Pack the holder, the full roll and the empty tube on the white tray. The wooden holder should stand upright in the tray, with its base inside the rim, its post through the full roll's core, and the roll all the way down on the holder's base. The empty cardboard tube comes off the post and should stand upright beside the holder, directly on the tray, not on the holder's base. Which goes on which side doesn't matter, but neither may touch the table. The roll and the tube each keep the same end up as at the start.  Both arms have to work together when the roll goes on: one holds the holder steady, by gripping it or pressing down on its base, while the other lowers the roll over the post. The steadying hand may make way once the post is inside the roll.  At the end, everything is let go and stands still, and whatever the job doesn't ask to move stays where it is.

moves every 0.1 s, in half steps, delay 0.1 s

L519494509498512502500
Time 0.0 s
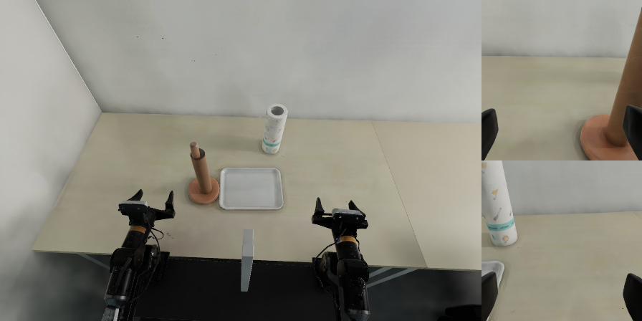C555 R579691341506525597600503493100 L433689347509521597600497491100

L540488515496522503500
L572496532493536505500
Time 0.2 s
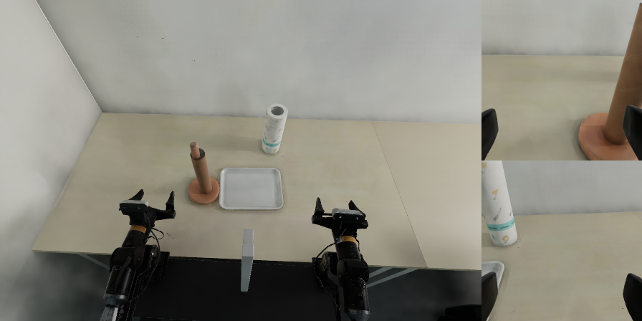C555 R579691341506525597600503493100 L435690347512523596599497488100

L597498545493544505500
L602506550497542506500
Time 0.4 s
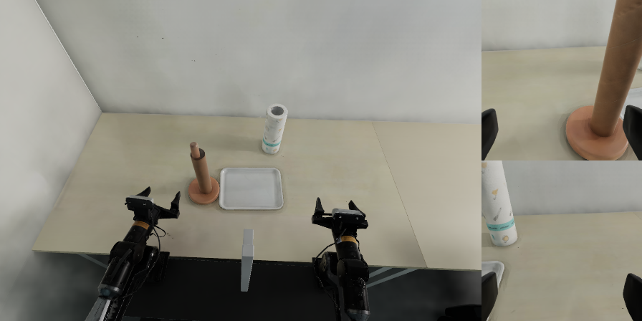C555 R579691341506525597600503493100 L441691349523528593597498477100

L596510551500536502500
L579504547504526501500
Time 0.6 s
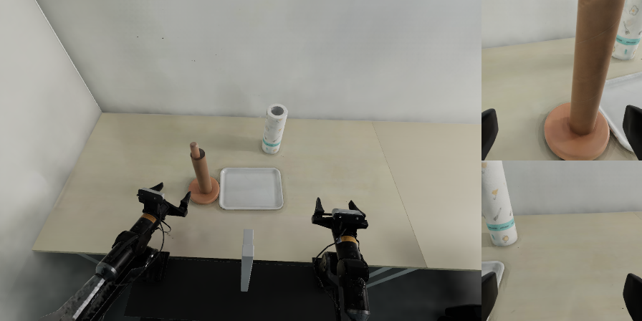C555 R579691341506525597600503493100 L449694353534532589593500464100

L567498541504520499500
L545490528506514497500
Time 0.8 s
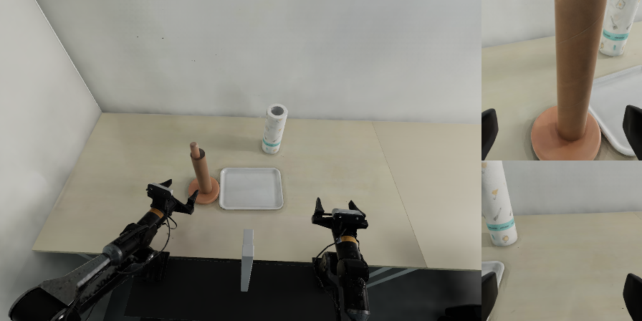C555 R579691341506525597600503493100 L455695356539533586591501458100

L524488515504506497500
L511488508
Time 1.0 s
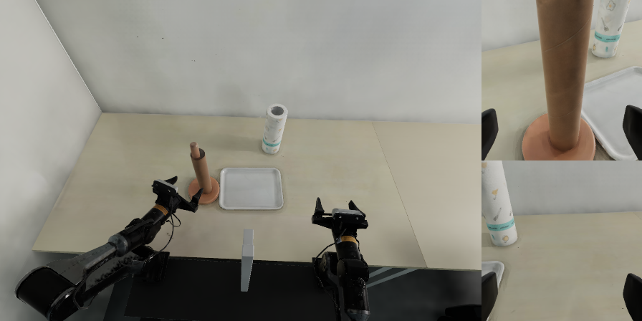C555 R579691341506525597600503493100 L458695358542532585589501455100

L507492507
L505492507
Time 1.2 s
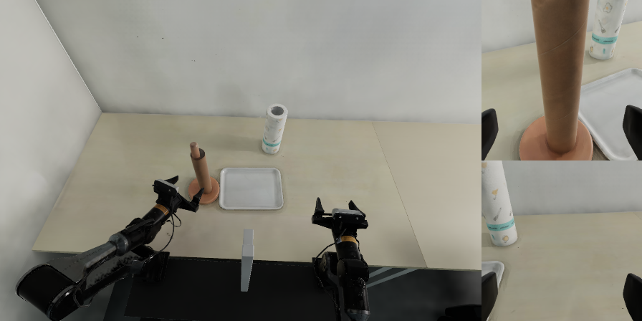C555 R579691341506525597600503493100 L459695358543532585589501454100

L503494506
L503492504
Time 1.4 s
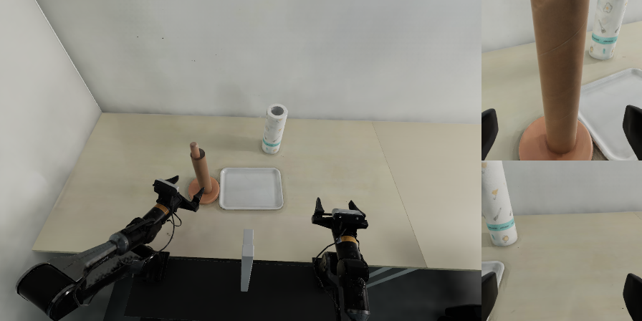C555 R579691341506525597600503493100 L459695358543532585589501454100

L502496502
hold
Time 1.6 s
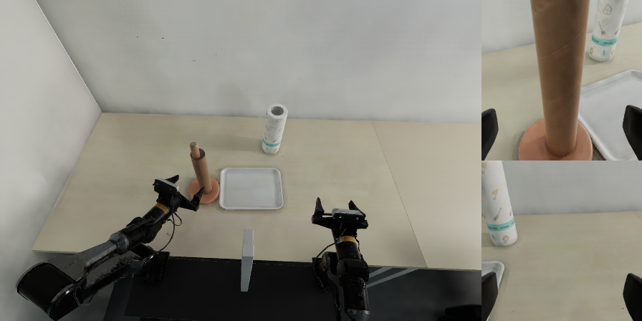C555 R579691341506525597600503493100 L459694359543531585589501454100

hold
hold
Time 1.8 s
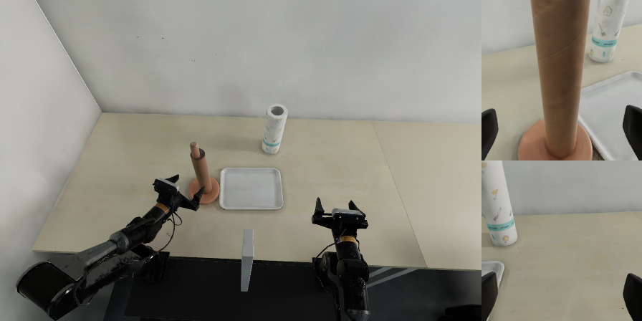C555 R579691341506525597600503493100 L459694359543531585589500455100

hold
L510504517500500500470
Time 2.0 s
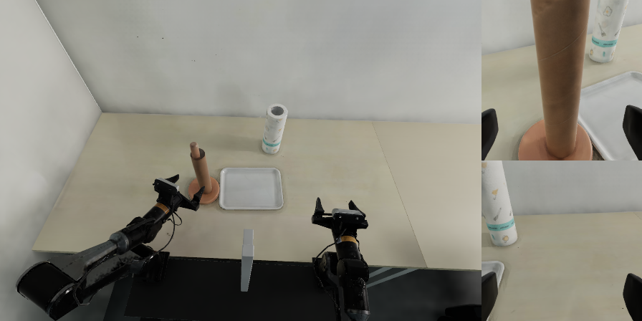C555 R579691341506525597600503493100 L459694359543531585589500454100

L517510537500500500470
L529512558502500500484
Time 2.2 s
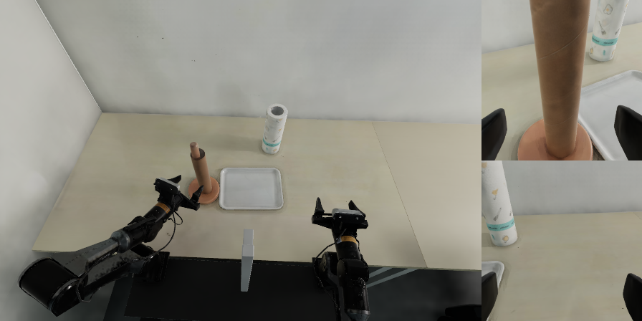C555 R579691341506525597600503493100 L460695360543532585589501454079

L537512571
L535512569
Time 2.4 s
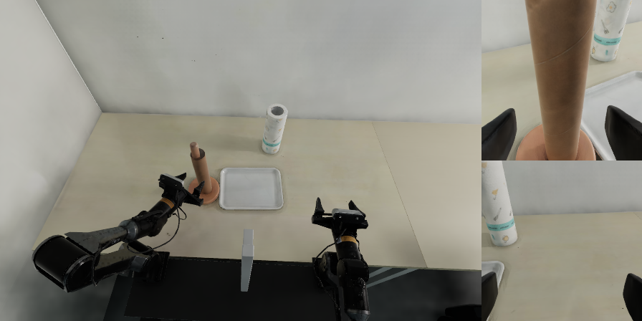C555 R579691341506525597600503493100 L462697365543533584589501455070

L532512561
L525508544
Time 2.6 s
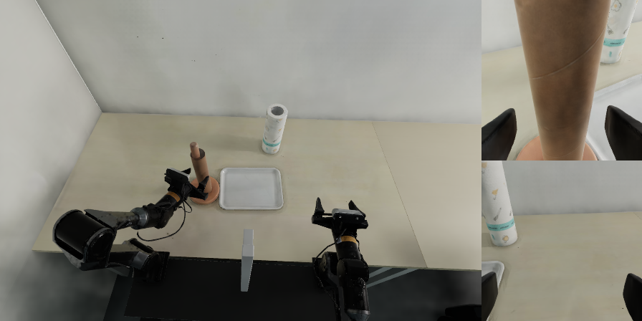C555 R579691341506525597600503493100 L465699371542533585589501455070

L518506531
L510502515500502498472
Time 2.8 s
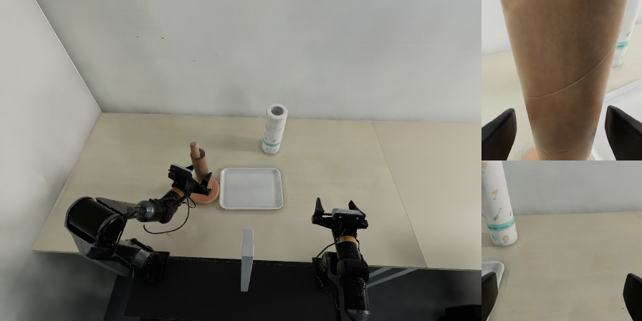C555 R579691341506525597600503493100 L467700375542532585589501455070

L505500507500502498472
L502498500500502498486
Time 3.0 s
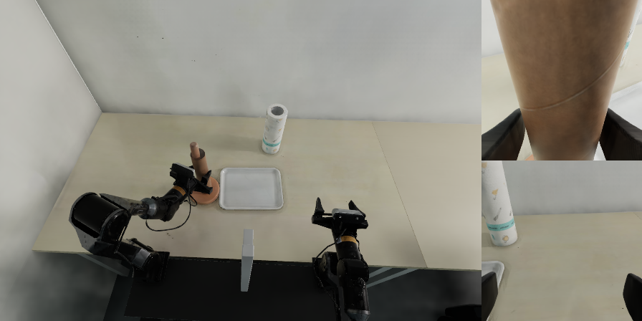C555 R579691341506525597600503493100 L468700376543532585589501455053

L500500500500502500493
L500500500498500498493
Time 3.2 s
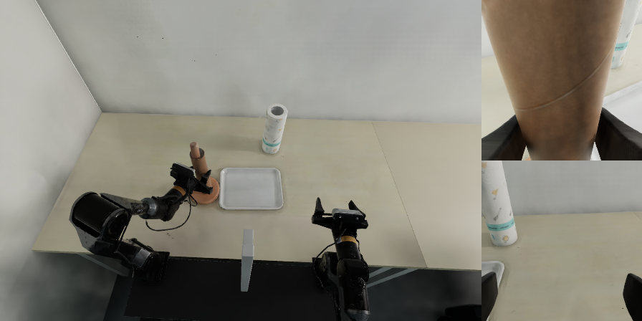C555 R579691341506525597600503493100 L468700376543532584589502454050

L500500500498500498493
L498476500498500498480
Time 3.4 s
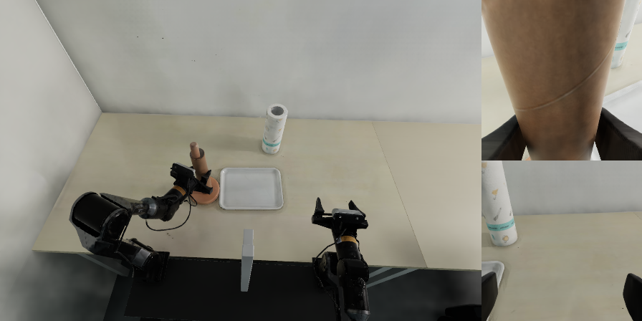C555 R579691341506525597600503493100 L468700376543532584589502454050

L494454499500498498490
L492412499
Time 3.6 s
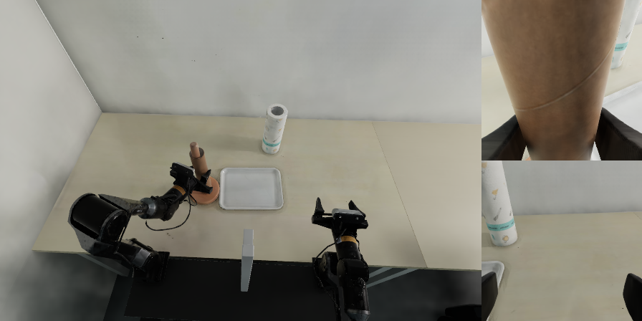C555 R579691341506525597600503493100 L468698377543532584589501454050

L490382499500496500490
L490358497
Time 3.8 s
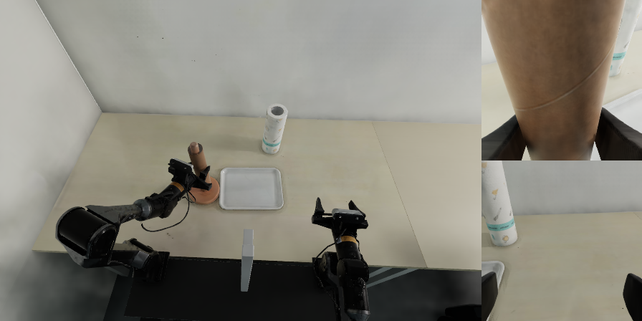C555 R579691341506525597600503493100 L468691377543531585589501455050

L493352493
L493348491
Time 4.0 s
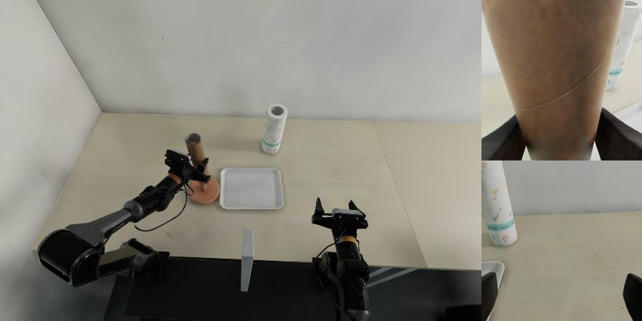C555 R579691341506525597600503493100 L468678377543530585589500455050

L493348491
L493350489
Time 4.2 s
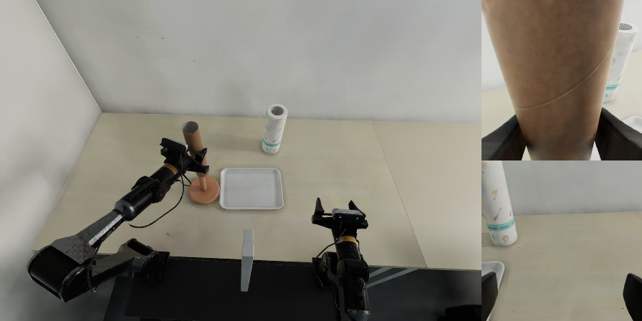C555 R579691341506525597600503493100 L468665378542530585590500456050

L493350489
L491348489
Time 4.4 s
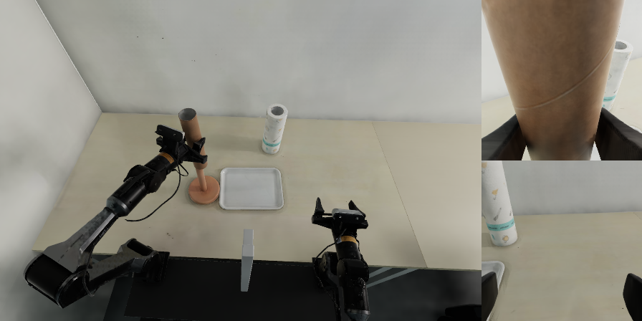C555 R579691341506525597600503493100 L468652378542531585590500456050

L491350489
L495374489
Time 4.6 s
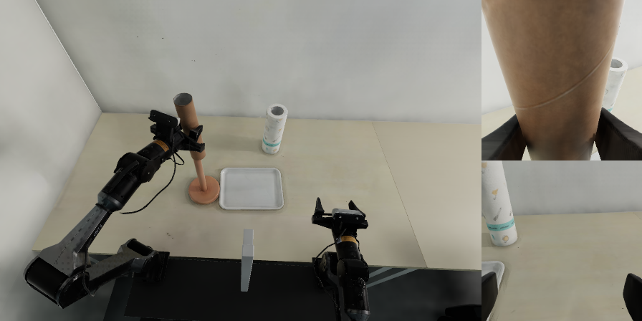C555 R579691341506525597600503493100 L467637378542529586590500456050

L499402494496500503490
L501452496493500505490
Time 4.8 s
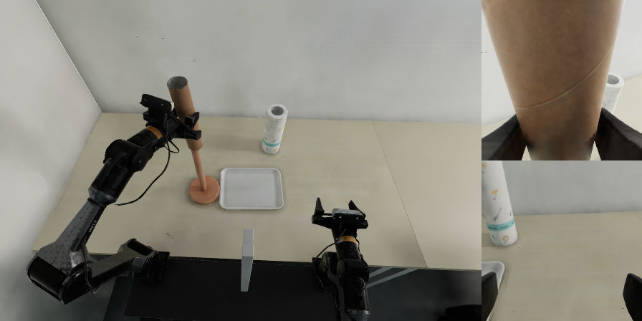C555 R579691341506525597600503493100 L467625377542529586590500457050

L501486496494500503490
L500506498494500503490
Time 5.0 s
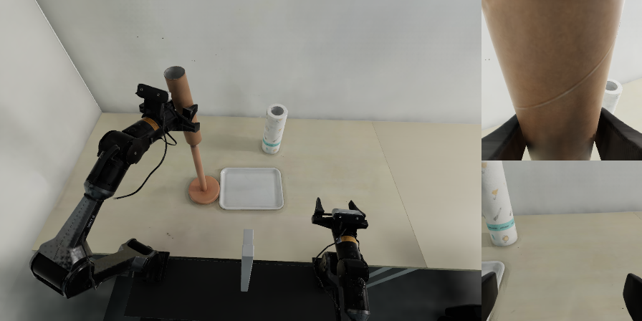C555 R579691341506525597600503493100 L467620377541529586590500457050

L502510498
L503506496
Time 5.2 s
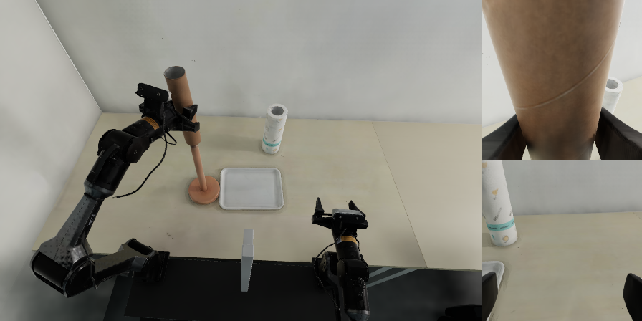C555 R579691341506525597600503493100 L467621377541531586590500457050

L501504496
L501502496
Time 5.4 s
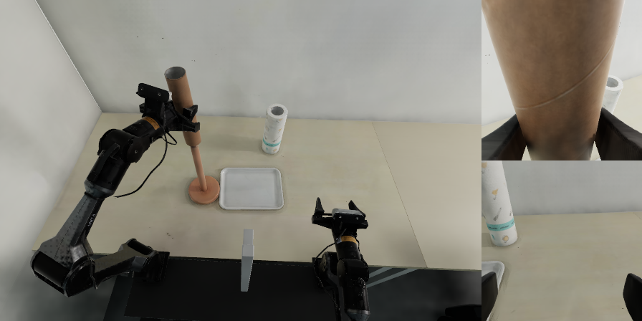C555 R579691341506525597600503493100 L467621377541532586590500457050

hold
hold
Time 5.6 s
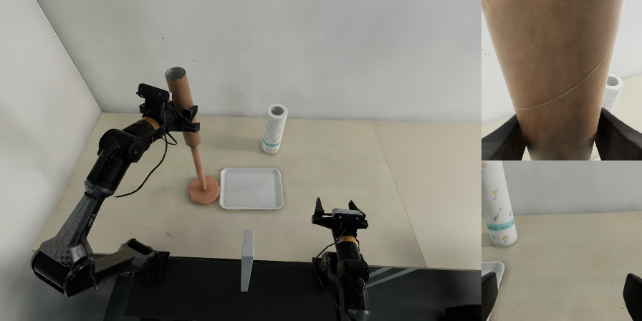C555 R579691341506525597600503493100 L467621377540532586590500457050

hold
L530494504502508500505
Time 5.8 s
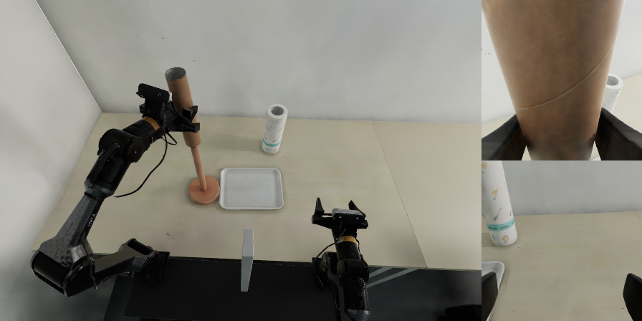C555 R579691341506525597600503493100 L467621377540532586590500457050

L557488510502516500500
L598490521500524500500
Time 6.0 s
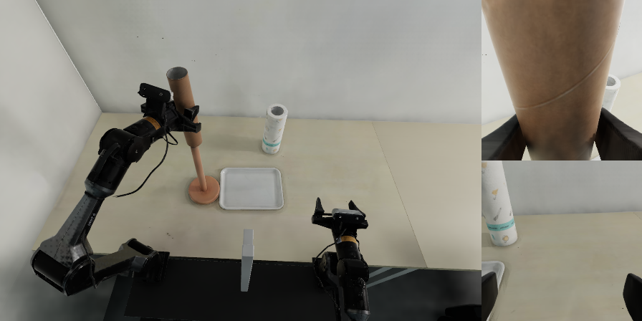C555 R579691341506525597600503493100 L469621377543532585589500455050

L627494529500530500500
L649502532500530500500
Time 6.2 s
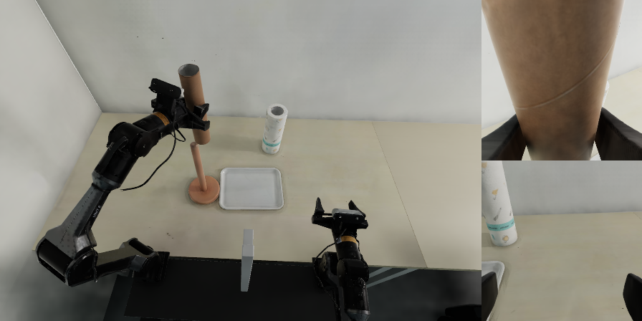C555 R579691341506525597600503493100 L477620379548533581586501449050

L657506533502530498500
L659512533502528498500
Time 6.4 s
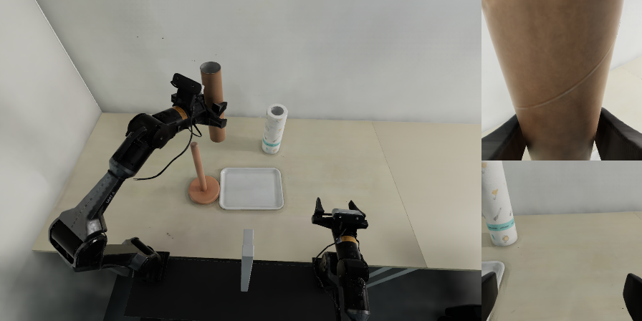C555 R579691341506525597600503493100 L490621381556534576580501441050

L655518535503524496500
L647538532503520496500
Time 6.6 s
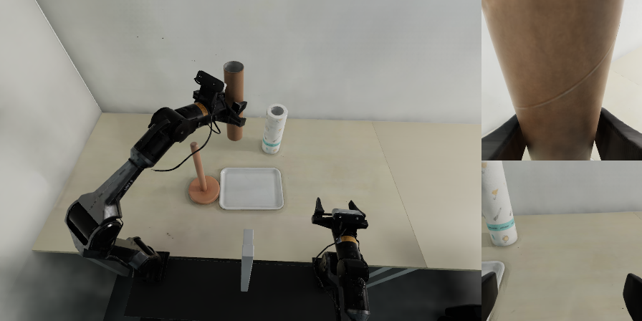C555 R579691341506525597600503493100 L500622384560534572577501436050

L641554529503518496500
L620580526502516498500
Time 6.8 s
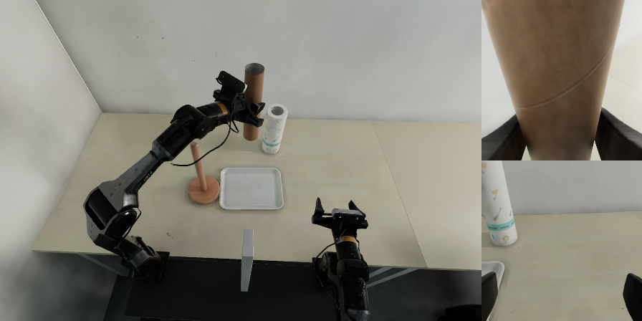C555 R579691341506525597600503493100 L516627387566534567571501430050

L602598524503512496500
L574622518503508496500
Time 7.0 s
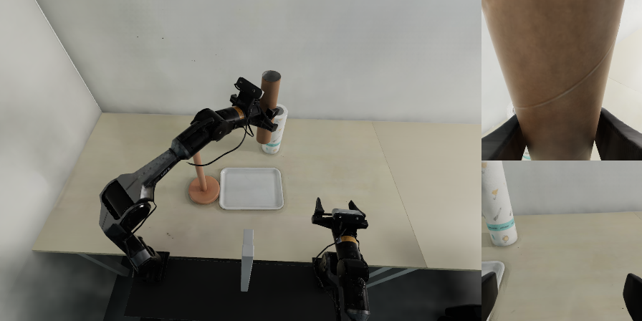C555 R579691341506525597600503493100 L526635389569534564568501427050

L557640514503506496500
L531654508
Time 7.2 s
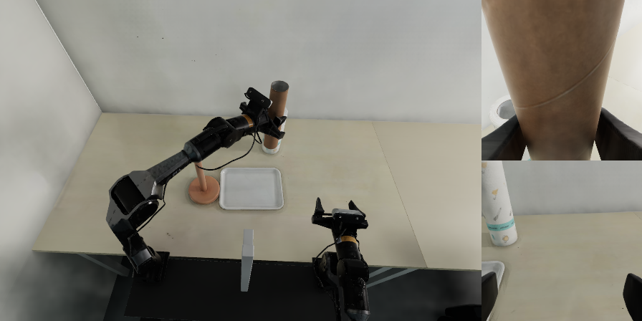C555 R579691341506525597600503493100 L532645390570534562566501425050

L516656504
L506654501
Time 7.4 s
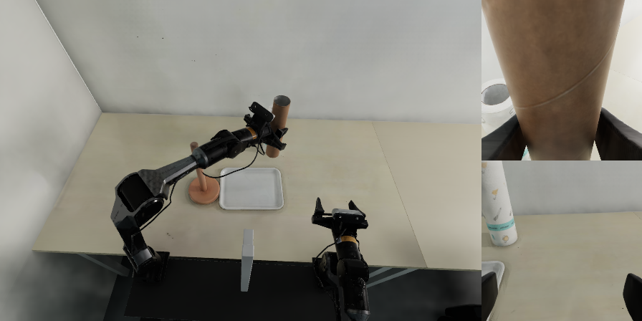C555 R579691341506525597600503493100 L535659391571534561565501424050

L502652500
L500642500
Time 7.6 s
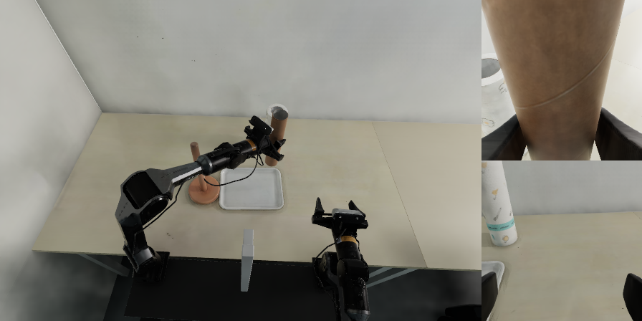C555 R579691341506525597600503493100 L535673390571534561565501424050

L498636500
L498612500
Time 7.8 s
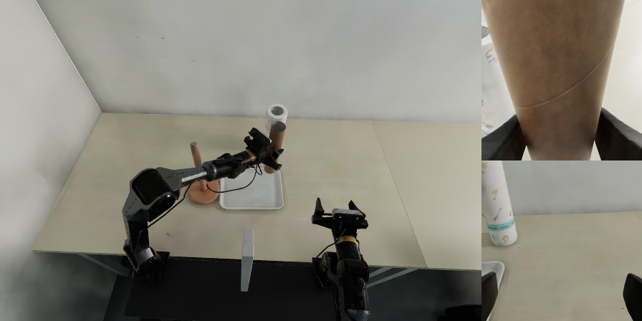C555 R579691341506525597600503493100 L535686390571534561565502424050

L498594500
L498566500
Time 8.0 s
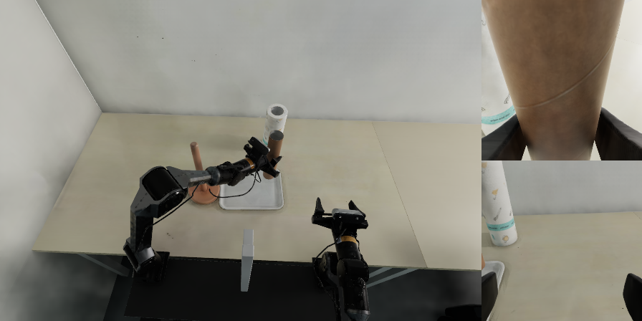C555 R579691341506525597600503493100 L535696390571534561565502424050

L498546500
L496524497
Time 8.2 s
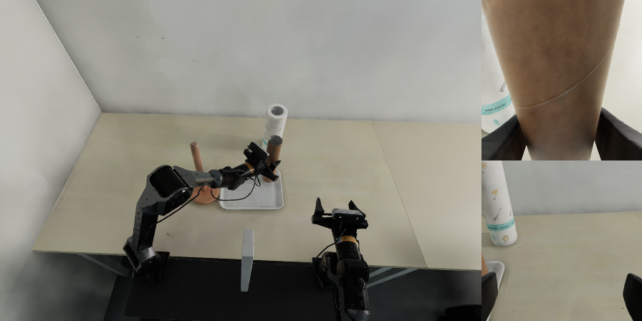C555 R579691341506525597600503493100 L535702390571534562565502424050

L496508497
L496502497
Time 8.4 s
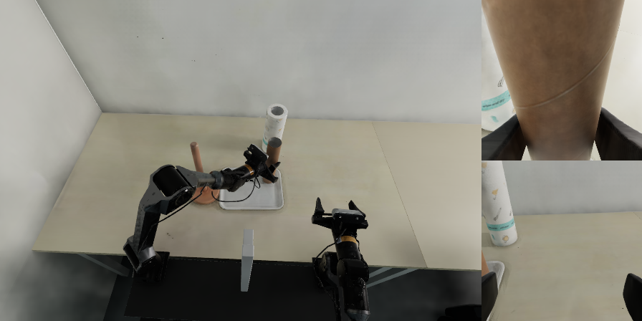C555 R579691341506525597600503493100 L535704390571533562565502424050

L496500497
L496502497
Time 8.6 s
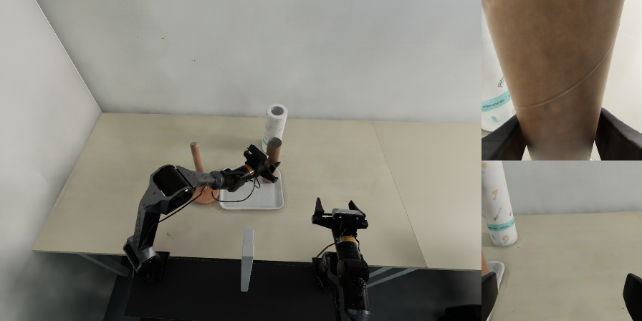C555 R579691341506525597600503493100 L535704390571533562565502424050

L496502497
L496502497
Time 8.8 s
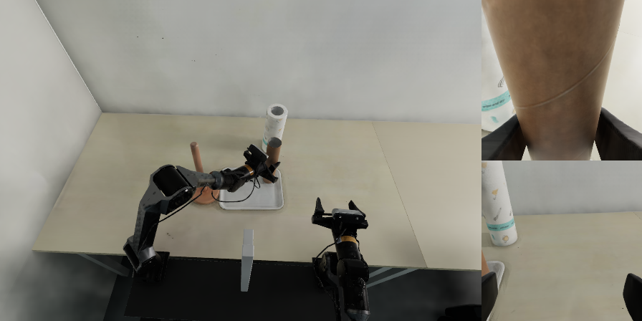C555 R579691341506525597600503493100 L535704390571533562565501424050

hold
hold
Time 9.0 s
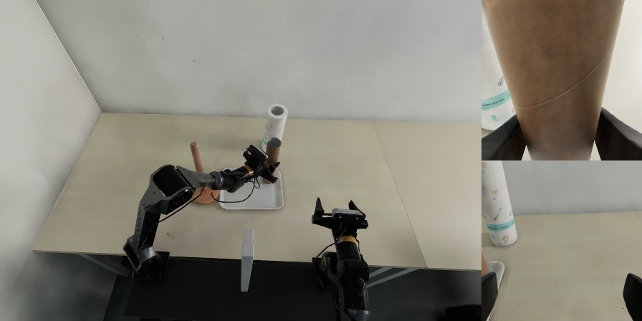C555 R579691341506525597600503493100 L535704390571533562565501424050

hold
hold
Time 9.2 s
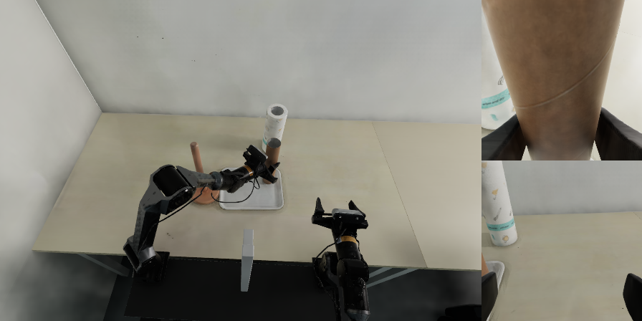C555 R579691341506525597600503493100 L535704390571533562565501424050

L500498500500502500520
L500498500500500500520
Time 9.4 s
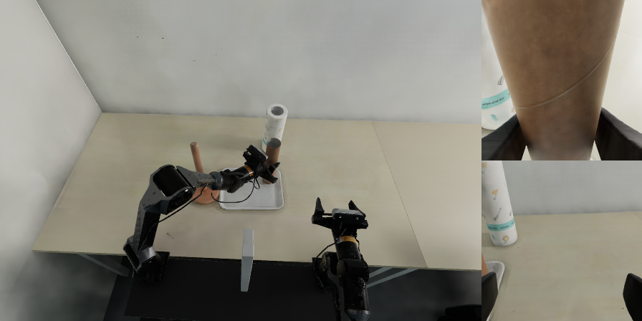C555 R579691341506525597600503493100 L535704390572533562565501424054

L500498500500500500511
hold
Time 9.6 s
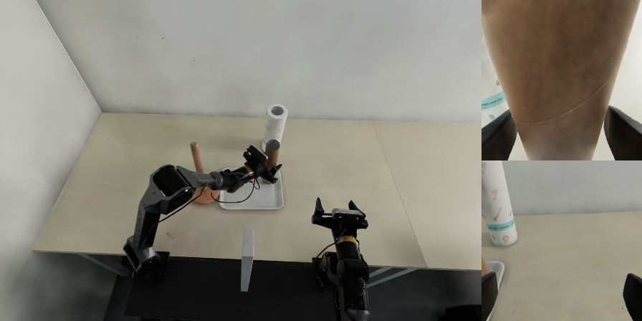C555 R579691341506525597600503493100 L535704390572533561565501424069

hold
hold
L485496490500500500515
